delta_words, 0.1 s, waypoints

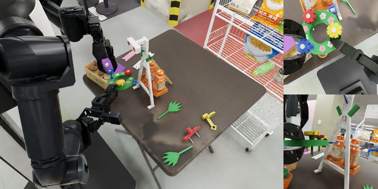R -126 812 698, 40 13 91, 16 97 -20, 16. L -161 779 775, 13 99 -3, -98 13 -17, 40. Camera 820, 0 78 63, 100 0 0

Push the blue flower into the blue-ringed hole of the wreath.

R right 0 tipaway 0 close 16 L right 1 down 13 near 2 tipaway 0 close 40
